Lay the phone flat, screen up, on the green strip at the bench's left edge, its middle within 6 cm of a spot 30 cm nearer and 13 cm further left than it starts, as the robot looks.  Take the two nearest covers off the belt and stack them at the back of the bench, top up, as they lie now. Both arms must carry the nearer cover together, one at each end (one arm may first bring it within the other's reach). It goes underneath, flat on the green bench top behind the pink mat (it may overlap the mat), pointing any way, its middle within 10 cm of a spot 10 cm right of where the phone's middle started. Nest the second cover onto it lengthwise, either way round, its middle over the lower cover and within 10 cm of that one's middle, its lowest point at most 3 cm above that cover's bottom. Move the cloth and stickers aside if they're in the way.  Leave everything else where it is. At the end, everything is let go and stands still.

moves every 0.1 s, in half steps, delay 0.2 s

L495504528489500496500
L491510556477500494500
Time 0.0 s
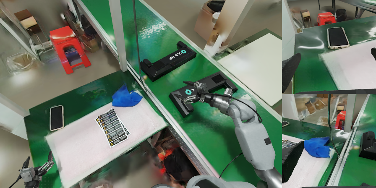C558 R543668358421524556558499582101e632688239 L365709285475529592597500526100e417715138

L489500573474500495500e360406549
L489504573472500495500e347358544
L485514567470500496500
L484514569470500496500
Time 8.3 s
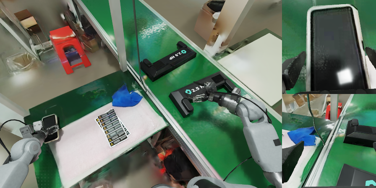C558 R562675365430531564567499574100e635679233 L356727321477578558593500537087e376639190

R565526521494512492500 L514508424500494500490
R563522520496512494500e505464491 L515506427498496499490
R565522521496512494500e507458492 L515504427499494497490
R567528519494512492500 L513504426501494498490
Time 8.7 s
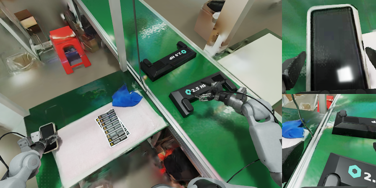C558 R576681369437537568573497569100e636672231 L357728305474578557590500543087e376640175

R566526519494510492500 L515506427500494500490
R563522520496510494500 L515506427500494500490
R562522522496512494500e504466501 L516504429500494500490
R563522520496512494500e504462501 L513506426500494500490
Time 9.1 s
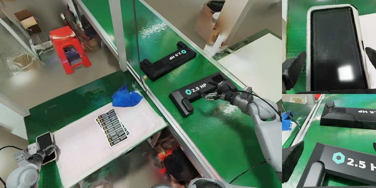C558 R587685373443542571577496564100e637667230 L359728292471578556588500547087e378644162

R563526520494510492500 L517508428499496497490
R565524521496510492500 L516512431499496497490
R563522520496510494500 L514516435500496500490
R563524520496512494500 L517526440
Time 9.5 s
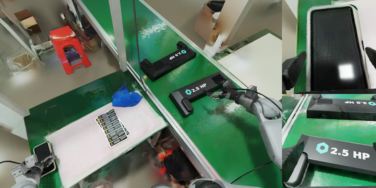C558 R599689377451546574581494558100e638662231 L360729278469578555586499551087e382649148

R563526520494512494500e502472513 L519534445
R563528520494510494500e502470513 L517536457
R563526520494510492500 L514540465
R563528520496510492500 L510532478
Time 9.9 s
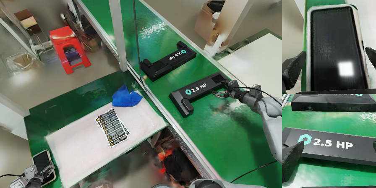C558 R611694380458551575585493552100e638660233 L362734268467577555586499552087e387655138

R561528519496512494500 L507528486
R564532518496512494500 L506518494
R561532519496510494500 L506516496
R561532519494510494500 L503510497498500499514
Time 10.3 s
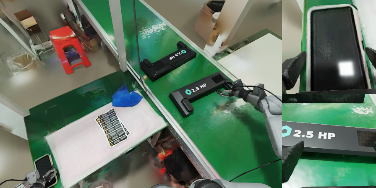C558 R623699384466554577588490546100e638657237 L363738265468577554586499552087e388656136

R562532517494510492500 L503508497498500499511
R562532517496512492500 L503506499498500499509
R562532517496512494500 L503506497
R559532519496510494500 L507490492
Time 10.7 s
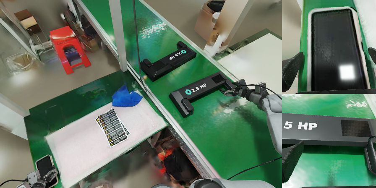C558 R635705388474558577591487540100e638657241 L363738265468577554585499552097e388656135

R561532519496510494500 L510474484500502500500
R564534516494512494500 L515458482508506503500
R564532516494512492500 L515454480509508505500
R558528516496510492500 L517454481511510506500e547518444
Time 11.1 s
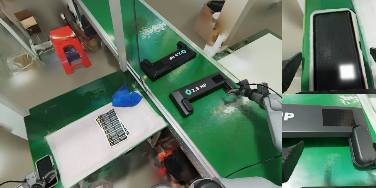C558 R648712392483562577593484533100e638657247 L364732262468576557587499550097e393659129

R549524513498508495500 L516456484513510507500e545508450
R541520510497506497500 L514470479509508505500
R523512506 L511488487504504501500
R518510504499502497500e499510510 L510490491504504501500
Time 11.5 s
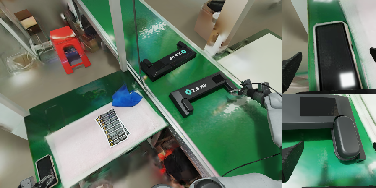C558 R656716394488563577594482529100e637657251 L366724260468569565589500545097e400663121

R520512505499504497500e499510510 L510488489504506501500
R517510506 L509488486504504501500e522488480
R514508507498502499500 L508490490501504503500e513480486
R513506505 L508496490501504503500
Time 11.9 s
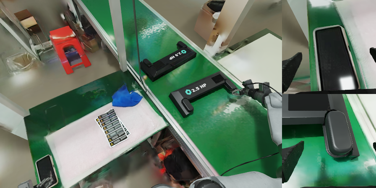C558 R659718395491564576594481527100e637658253 L367720259469566568590499543097e404664117

R509504503499502497500 L505500491
R510506501 L505500491500502500500
R510508501 L509494493502504501500
R509508503498502499500 L507496492e510480491
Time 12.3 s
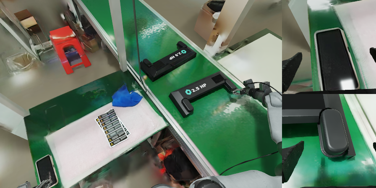C558 R661718396492565576594480526100e636658255 L367718258469564570591500541097e407662115

R508504501 L505502493e504478495
L506508496
L507508498
L506508500
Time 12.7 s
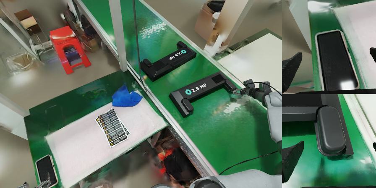C558 R663719396493565575595480526100e636658256 L367716257469563571592500540097e408660114

L507508498
L507508498
L505508498
L505508498
L505508498
L505508498
L505508498
L505506498
L504504499
L503504499
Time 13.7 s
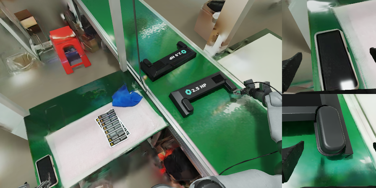C558 R663719396493565575595480526101e636658256 L368716257469563571592500540097e408660114

L503504499
L503504499
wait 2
R498520516
R497540533
R496552541
R501550539
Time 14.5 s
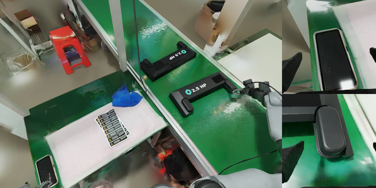C558 R662723400492565576595481526101e635658260 L368717257469564571592500540097e408660114

R508546532501500498500
R507540530
R509534522
R505526521
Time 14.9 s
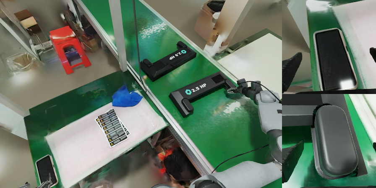C558 R661732408492564576594481526101e631658271 L368717257470564571592500540097e408660114

R505518515
R506514508
R506510502
R504508499
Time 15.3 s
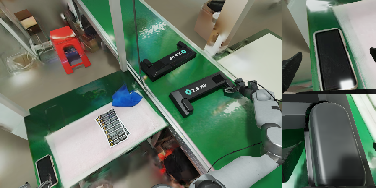C558 R661735411492564576594480526101e629657277 L368717257470564571592500540097e408660114

R504506499499500497460
R504506499499500497460
R503506499499500497460
R503506499499502497460
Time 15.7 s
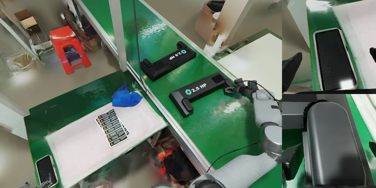C558 R661735412492564576595481526072e628657278 L368717257470564571592500540097e408660114

R504506499499502497460
R504504499499502497460
R501490496499502497460
R498476495
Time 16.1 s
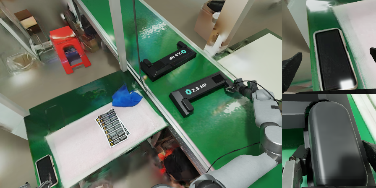C558 R661735412492564576594480526068e629657277 L368717257470564571592500540097e408660114

R486456493
R473440497
R461434501507498505490
R457436502505498504490
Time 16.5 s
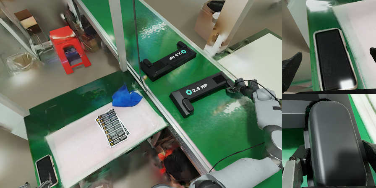C558 R661731408496567574594478525068e631658272 L368717257470564571592500540097e408660114

R468452501
R475462504505498504490
R486478504
R494486504
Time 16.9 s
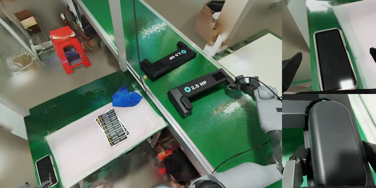C558 R656723408494566575594479526068e633659266 L368717257470564571592500540097e408660114

R496490505
R496490505
R494490504
R494490504
R497492503
R497492503
R497492503
R497492503
R497492503
R497492503
R497494501
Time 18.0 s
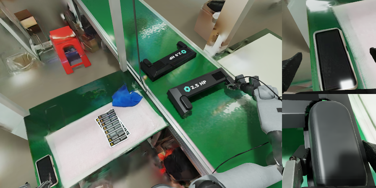C558 R655722408494566575594479526068e633659265 L368717257470564571592500540097e408660114

R497496501
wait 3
R472500490 L519494513
R446500479500502500490 L539488527
R425500472 L555484536501500498500
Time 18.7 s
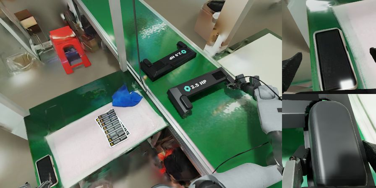C558 R654721407495565576595479525068e634659263 L369717257469564570591500541097e407660115

R418498473 L553482536501500496500
R420498474 L553482536501500496500e463482534
R426498474502500501490 L551480535e459482539
R424498474 L554484534498500499500
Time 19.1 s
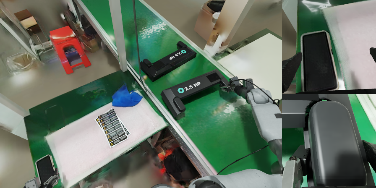C558 R641722402495566575595479524068e636660255 L379714264470565570591498542097e401659120

R423500471e505484472 L552484533499498497500
R424504469498500499490e504478476 L553480537
R428502469 L551478537501500498500
R428502469 L551480535
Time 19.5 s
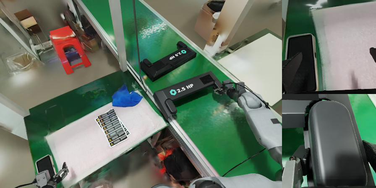C558 R628721396496565576595480522068e637660249 L389712270470567568590497543097e392656130

R428500470 L551478537503500499500
R428502470500500500490e502478488 L551480535501498498500
R428504470e501472490 L551480535
R428502469 L551478537501500498500
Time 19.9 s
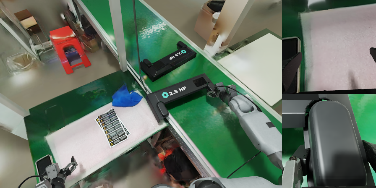C558 R613721390497565576596480521068e638659245 L400709277470568567589495545097e383654146

R430502469500500500490 L551480535
R430502469 L549482536501498496500e473500588
R428502470e500488500 L551484537e477502591
R428502469e501486504 L551488537
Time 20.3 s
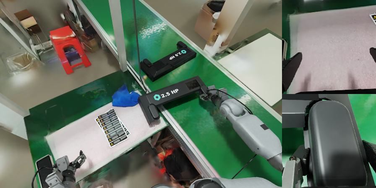C558 R602721385498565576596480520068e638657244 L409707282470569567589494546097e377653161

R430500469501500498490 L549490536501498498500
R428500470 L548492534
R425500472 L549490536501498496500
R425500472 L549490536499498496500
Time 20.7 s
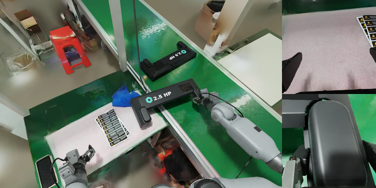C558 R589722379499566576596480519068e638656245 L420705289471569566588493546097e375651180

R425500472502500501490 L548490538e512462593
R426500470 L546488539501496498500e517452591
R426500470 L542490536
R428500470500500500490 L545490535501498498500
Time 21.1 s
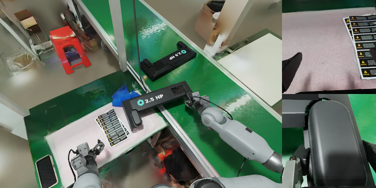C558 R576722373499565576596480518068e637657249 L430704295472570565587491548097e376647198

R427500472 L547492535499498496500e529456574
R427498472 L546490537e536444572
R428498470 L544486539500496500500
R455498482 L524492523
